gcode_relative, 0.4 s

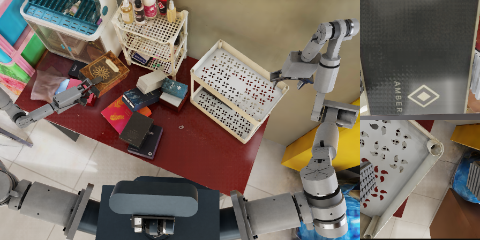R 453 -426 359, -1 -3 -100, -3 -100 3, 81. L 489 314 247, 67 -66 -33, -7 39 -92, 62. Camera -40 -48 1334, 33 1 -94, 4 -100 0

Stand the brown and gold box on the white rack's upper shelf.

T2 G91 G1 X3.3 Y-27.1 Z14.9 A0.1 B-2.4 C-5.1 S20.5
